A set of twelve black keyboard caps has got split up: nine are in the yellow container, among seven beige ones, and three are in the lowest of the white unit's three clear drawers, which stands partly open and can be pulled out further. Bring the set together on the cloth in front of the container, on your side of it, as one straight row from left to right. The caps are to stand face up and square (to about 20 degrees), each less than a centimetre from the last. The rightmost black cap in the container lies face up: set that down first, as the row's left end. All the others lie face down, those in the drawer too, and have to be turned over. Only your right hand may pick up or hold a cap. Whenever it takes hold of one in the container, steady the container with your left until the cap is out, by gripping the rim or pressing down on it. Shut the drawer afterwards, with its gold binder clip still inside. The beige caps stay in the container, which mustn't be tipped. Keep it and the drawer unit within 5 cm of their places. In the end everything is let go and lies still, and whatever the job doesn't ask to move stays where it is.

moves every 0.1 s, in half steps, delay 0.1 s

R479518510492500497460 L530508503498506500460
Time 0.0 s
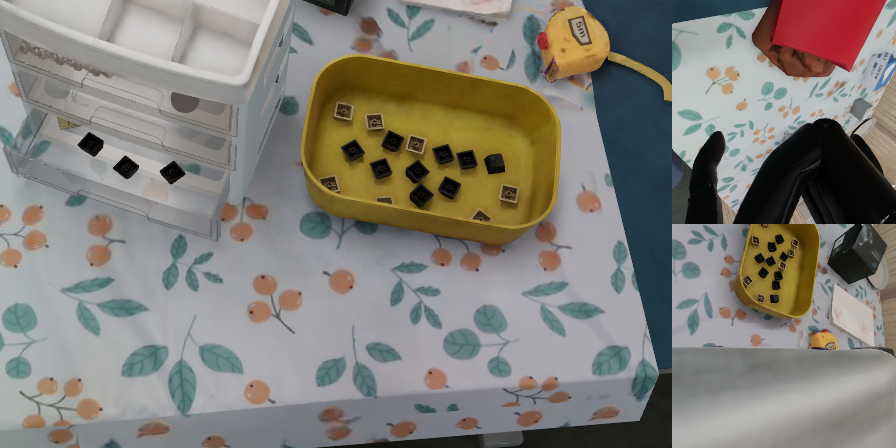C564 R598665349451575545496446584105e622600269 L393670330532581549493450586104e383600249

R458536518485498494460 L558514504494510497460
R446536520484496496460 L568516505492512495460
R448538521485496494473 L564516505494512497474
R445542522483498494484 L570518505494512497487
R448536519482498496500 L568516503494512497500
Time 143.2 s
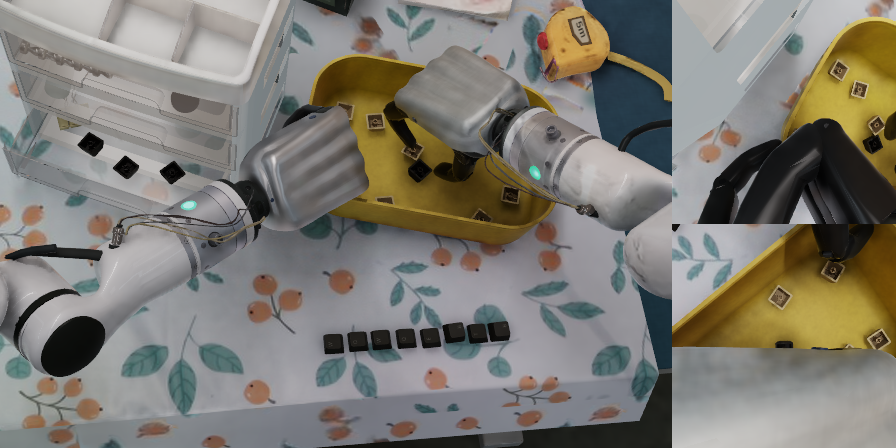C564 R545704367484597485430500572029e595603309 L516703361504592539591481536003e439627302

R500506500
hold
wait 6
R500510502494492503500
R500520502489488505500
R509524507494488501500
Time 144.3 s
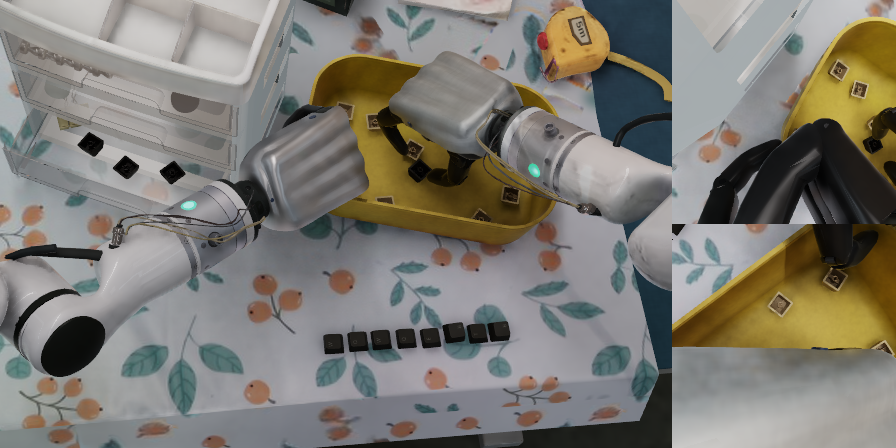C564 R544707367482596479427501568029e593605310 L516703361504592539591481536003e439627302

R506520505494490503500
R504514504496492502500
R504512504498492504500
R502514502495490510500
R504514502495488510500
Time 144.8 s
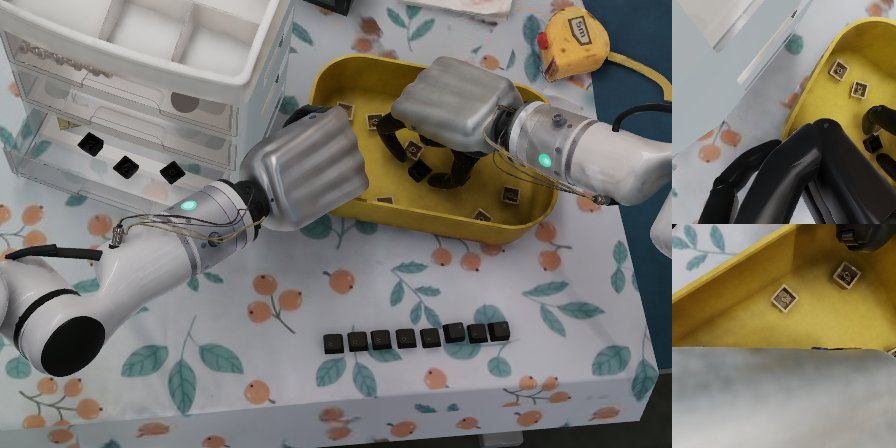C564 R544711367479593471422501562029e588610312 L516703361504592539591481536003e439627302

R508510505498492504495
R506508503500496500495
R502504500500500500495
R502502498500500500495
R502502498500500500495
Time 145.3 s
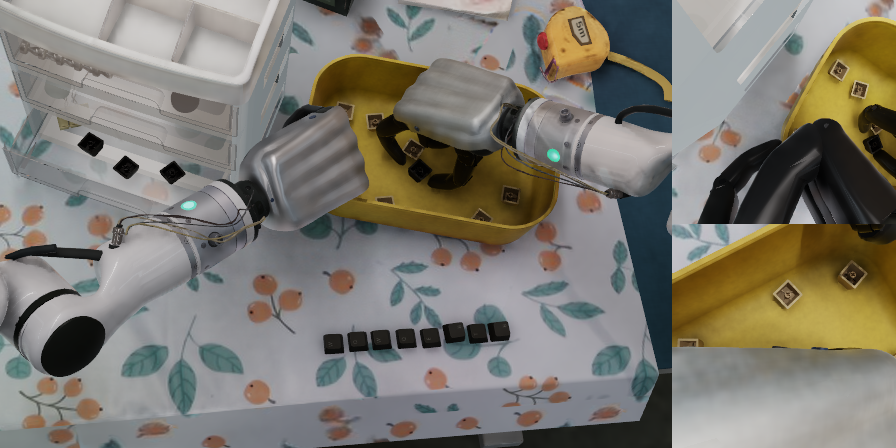C564 R544713368477592468419500558028e585617311 L516703361504592539591481536003e439627302

R502502500500500500495
R502502498500500500495
R500500498500500500495
R500500500500500500495
R502498502500502500495
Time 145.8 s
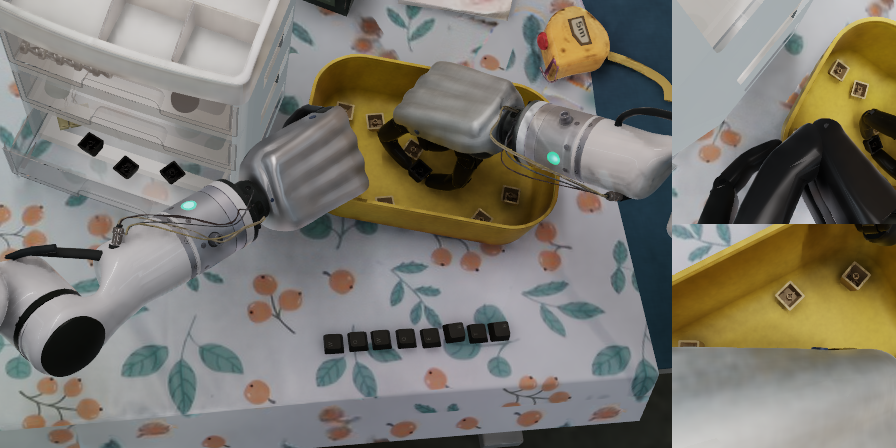C564 R545713367478592468419500558016e585617311 L516703361504592539591481536003e439627302

R502498502500500500495
R500500500500500500495
R500500500500500500495
R498502498500500500495
R500500500500500500507
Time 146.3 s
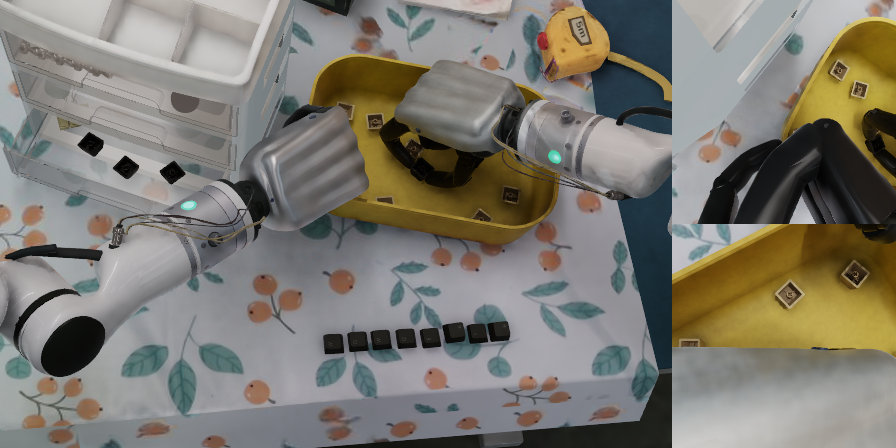C564 R545713367478592469419500558014e585617311 L516703361504592539591481536003e439627302

hold
R509484495507504491500
R517470488514508479500
R528452467514514479500
R537448452514514477500
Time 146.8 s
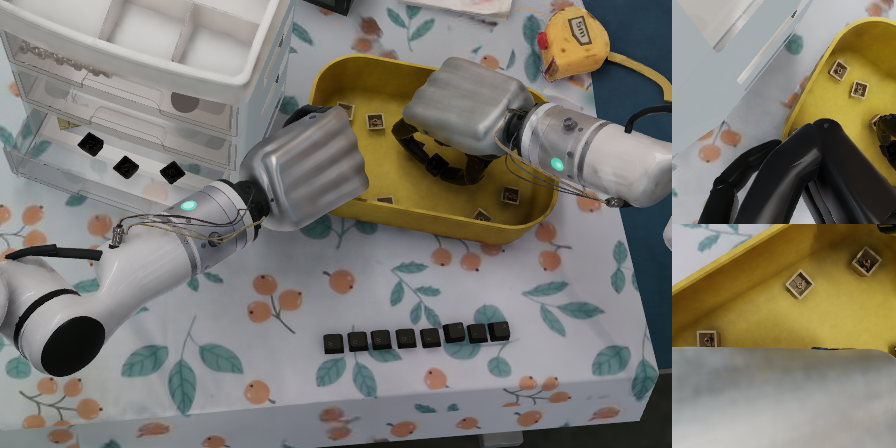C564 R548711368486596476420503560014e589609311 L516703361504592539591481536003e439627302

R548448443514516477500
R544446444514514479500
R540454444514512481500
R538460448516512482500
R527474457511510487500
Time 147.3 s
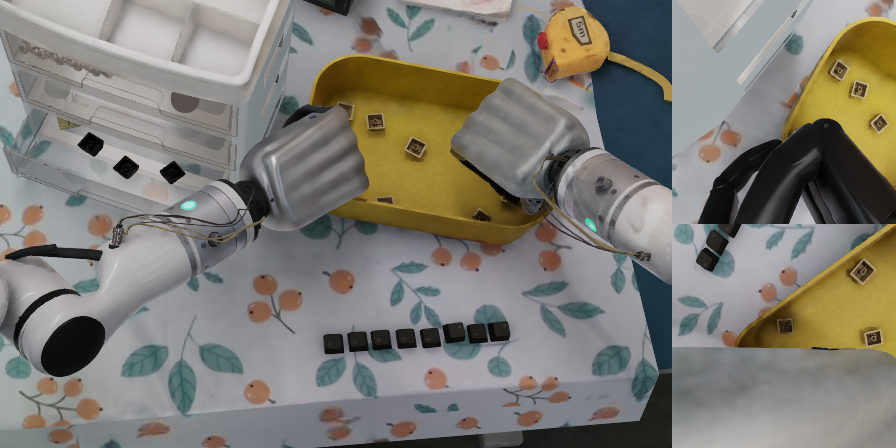C564 R562697356510599496429510570014e605593302 L516703361504592539591481536003e439627302

R523480450509510487500
R530478445516510480500
R522484448512508485500
R510502443509510487500
R511512437516510480500
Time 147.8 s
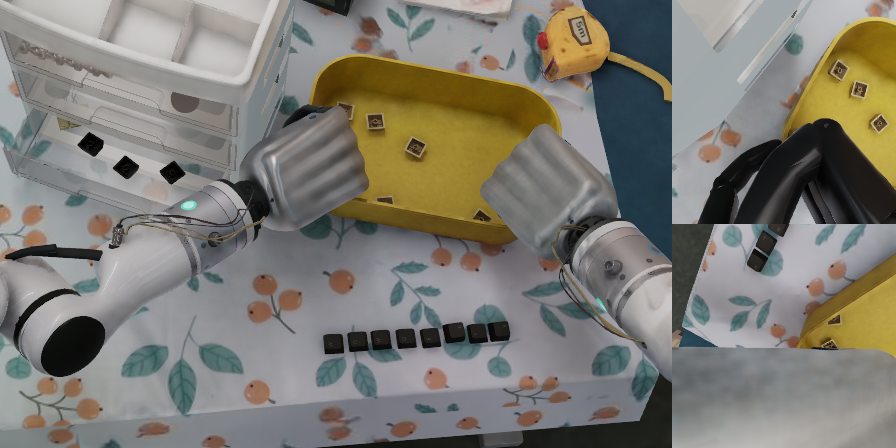C564 R569692344526596507436511576014e607597298 L516703361504592539591481536003e439627302

R502518438509510487500
R500538460509510487500
R502556478516510480500
R499556476512508485500
R497546488514508485500
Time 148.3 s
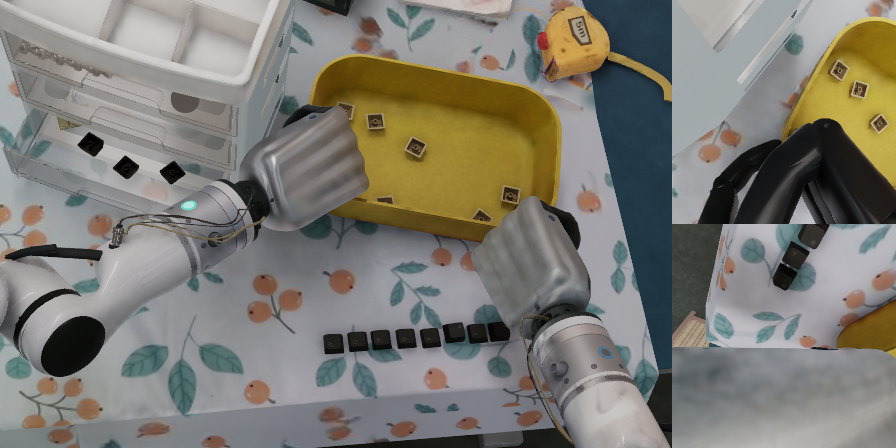C564 R570700334542589516444512582014e604621293 L516703361504592539591481536003e439627302

R502540500516508482500
R498542498512508483500
R500524500507506491500
R500518500511508487500
R504516502516508480500
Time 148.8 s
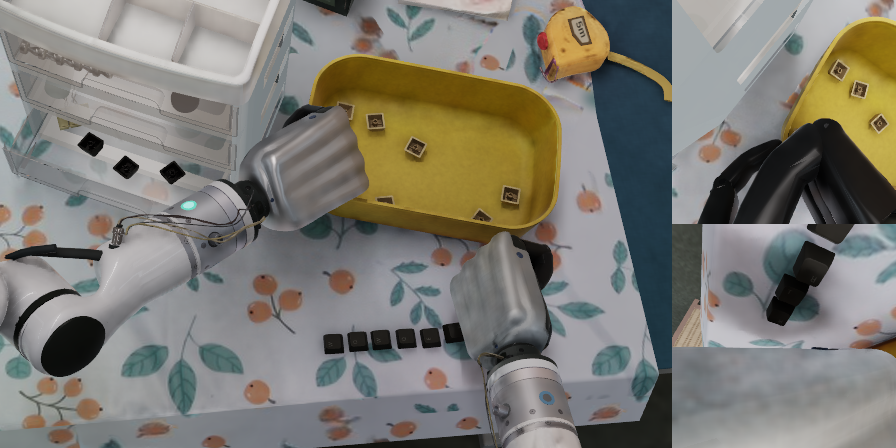C564 R570709333554581522451510587014e595637287 L516703361504592539591481536003e439627302

R498518498514508483500
R500514500514508481500
R500512500516508480500
R500508500509506487523
R502502500503502494523
